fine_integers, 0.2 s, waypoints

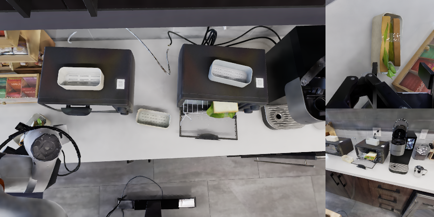R 527 488 150, 18 58 -80, 47 66 58, 65. Camera 452 9 963, 21 -3 -98, 0 -100 3
52701,48834,14968,8114,28499,9948,6541

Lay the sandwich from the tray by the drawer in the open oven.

50946,49366,14665,8057,28785,9912,6475
